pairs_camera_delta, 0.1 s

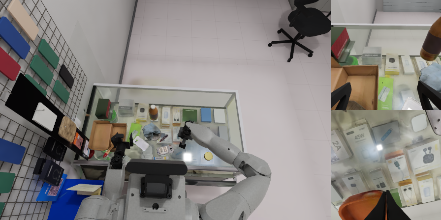R 139 197 1343, -2 44 90, -94 -31 13, 1. L -271 161 1240, 4 -68 73, 100 5 -1, 89. Camera 1336, 2 -44 -90

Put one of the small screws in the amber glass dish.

R: position x=+23 y=-19 z=+9 rotation rx=-0.1 ry=-0.6 rz=+0.0 grip=-1
